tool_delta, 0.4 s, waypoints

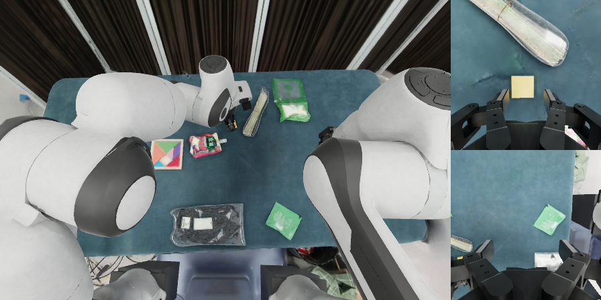R 232 550 160, -1 100 0, 0 0 -100, 85. L 21 808 423, 15 99 2, 25 -2 -97, 47. Camera 851, 1 93 36, 100 -1 0

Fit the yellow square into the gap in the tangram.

L501495509502499499499
